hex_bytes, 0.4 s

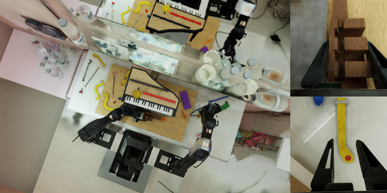R 415 1239 -37, 29 94 17, 52 -1 -85, 31. L 11 1201 -58, 83 51 -24, -29 1 -96, 49. Camera 1296, 0 100 6, 100 0 0

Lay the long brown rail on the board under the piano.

800800800800800800B148008008008028088075DE
